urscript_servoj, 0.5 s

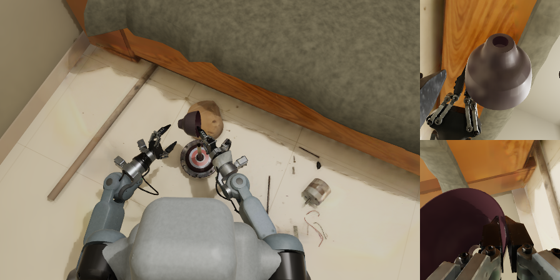R joints -72 74 4 100 107 -5 0, 499 17 314, 83 55 -11, -17 6 -98, 6. L joints 85 -65 -31 -114 -132 24 -19, 456 113 365, 76 -62 -20, 35 14 93, 101. Camera 33 -37 1484, 33 0 -94, 2 -100 0
servoj([-1.2544, 1.2918, 0.0689, 1.7420, 1.8644, -0.0957, 0.0004]) # right
rq_move(239) # right
servoj([1.4814, -1.1427, -0.5324, -1.9917, -2.3061, 0.4105, -0.3311]) # left
rq_move(0) # left

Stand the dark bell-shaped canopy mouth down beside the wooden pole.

rq_move(255) # right
servoj([1.3068, -1.2032, -0.3825, -1.8848, -2.2335, 0.3647, -0.3342]) # left
